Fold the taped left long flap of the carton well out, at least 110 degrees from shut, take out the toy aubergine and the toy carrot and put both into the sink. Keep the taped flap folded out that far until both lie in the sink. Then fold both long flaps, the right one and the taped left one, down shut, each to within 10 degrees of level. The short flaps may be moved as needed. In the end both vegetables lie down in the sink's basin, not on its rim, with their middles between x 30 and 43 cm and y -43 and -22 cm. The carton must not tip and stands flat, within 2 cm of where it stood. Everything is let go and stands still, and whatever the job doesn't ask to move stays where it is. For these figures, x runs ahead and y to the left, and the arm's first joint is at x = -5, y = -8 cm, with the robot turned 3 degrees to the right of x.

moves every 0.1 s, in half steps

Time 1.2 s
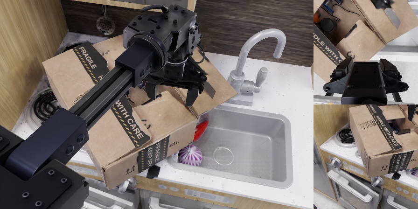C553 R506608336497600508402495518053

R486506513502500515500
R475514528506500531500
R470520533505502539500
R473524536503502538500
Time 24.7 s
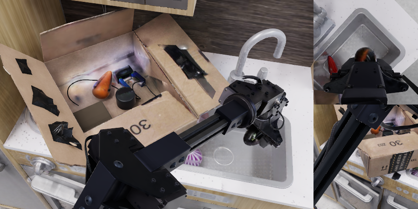C553 R550638336519596520446493584040

R519570522
R519568522
R517572521
R514570525
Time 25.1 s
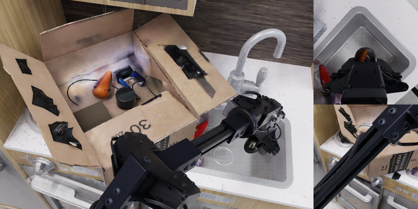C553 R553651339519596520446493584040

R512564524
R505544520
R503534520
R506528523
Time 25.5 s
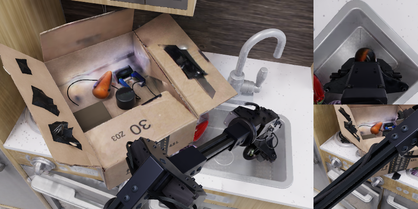C553 R555660340519596520446493584040

R505524524
R503524520
R501520517
R501514517
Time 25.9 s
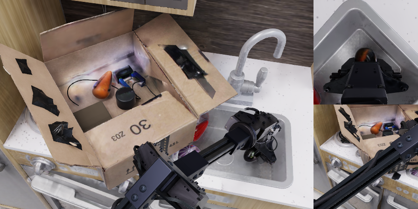C553 R557665342519596520446493584040

R501510517
R501510519
R499510518
R497510518
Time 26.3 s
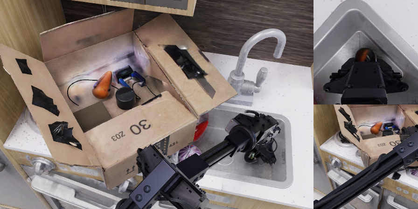C553 R558668343519596520446493584040

R496502515
R496498513
R494494515
R494494515
R496494513
R496494513
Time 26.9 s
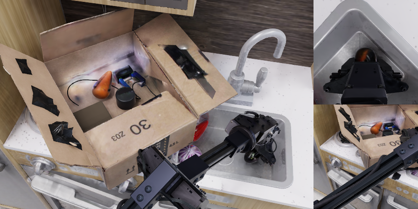C553 R558669343519596520446493584040

R497496512
R496498507
R499498504
hold
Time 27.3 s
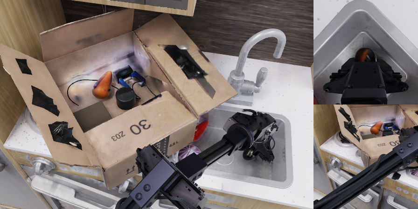C553 R557668344520596521445493583040

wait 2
R500498500500500500515
R499498502500500500515
R500500500500500500513
hold
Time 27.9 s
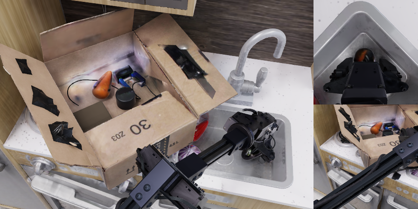C553 R557668345520596521445493583053

hold
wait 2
R493462488
R486422477
R487390473
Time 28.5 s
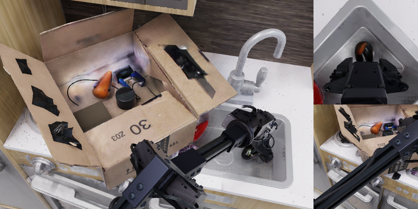C553 R554661342518596520445493583053

R493374475506502495500
R486378475
R481384478
R478386481
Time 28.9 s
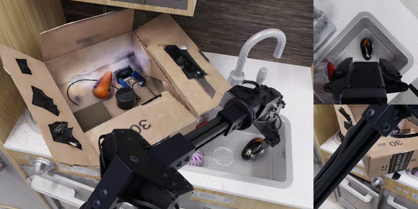C553 R551642340520595523445492583053

R476388481
R472390482
R471390483
R471390483
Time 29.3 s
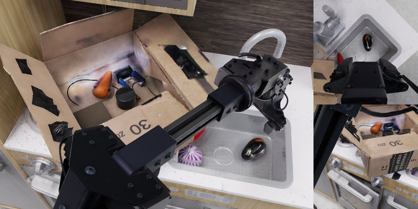C553 R547622336520595523445492583053

R470392487
R482432491
R494470498
R501492498
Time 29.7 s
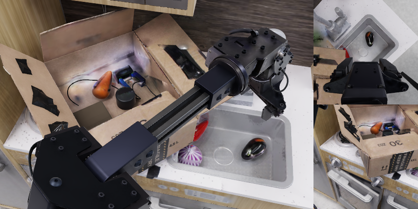C553 R542609334520595523444491583053

hold
hold
R501498496
hold
R491504508498496499500
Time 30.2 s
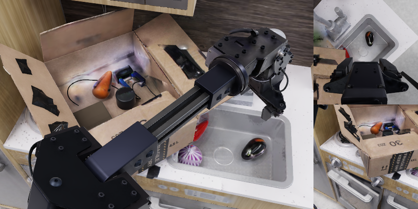C553 R542609334519595523445491583053

R467514534498488501500
R429530571496476501500
R385550602493464502500
R347562620491454502500
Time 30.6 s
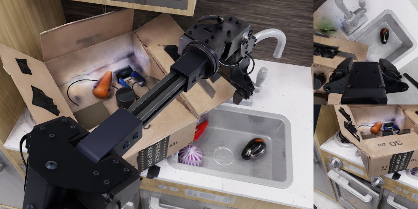C553 R528613347515596524433491574053

R317568622492446498500
R296574610492442498500
R287574588490442497500
R292570563490446497500
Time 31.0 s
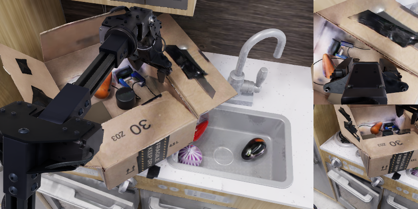C553 R492625366507597524412495547053

R316560538492454498500
R355550520495462496500
R408532509497476497500
R458518502499488498500
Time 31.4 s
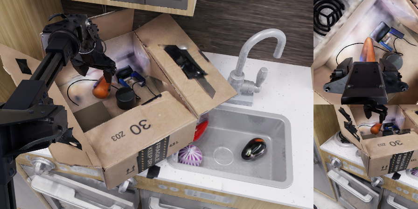C553 R467632370503598522404497528053

R492510500
R504508499
R506508500
R508506500
R508506500
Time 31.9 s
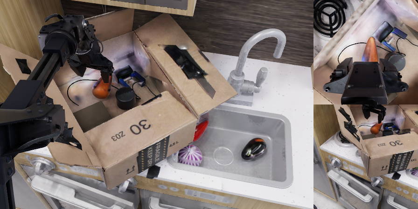C553 R466632370503598522404497527053

R504504499
R502504499
hold
hold
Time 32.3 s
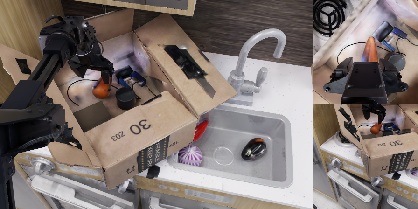C553 R466633370504598522404498527053

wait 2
R506520500
R512536501
R515542500
R511526499
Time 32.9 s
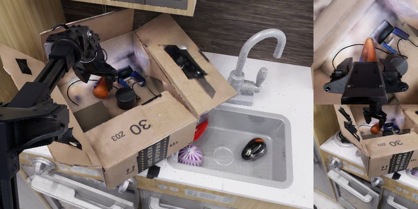C553 R468638370504598522404498528053

R506520500
R504520501
R502522501
R502520499
